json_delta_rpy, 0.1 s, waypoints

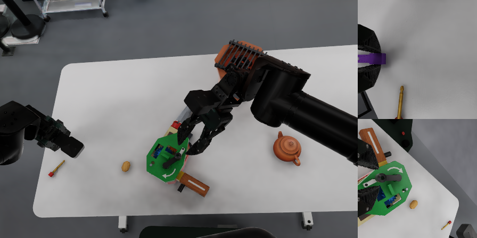R 398 51 141, -39 56 -73, 82 57 0, 30. L 463 489 15, 13 22 -97, -86 51 0, 20. Camera 155 -3 854, 42 9 -90, 3 -100 -9

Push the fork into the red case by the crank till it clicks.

{"right": {"position": {"x": 0.5, "y": -0.1, "z": 0.6}, "rotation": {"roll": 0.3, "pitch": 0.4, "yaw": -0.4}, "grip": 0.33}, "left": {"position": {"x": -3.6, "y": -3.3, "z": 27.8}, "rotation": {"roll": -0.5, "pitch": 0.0, "yaw": 0.5}, "grip": 0.00}}
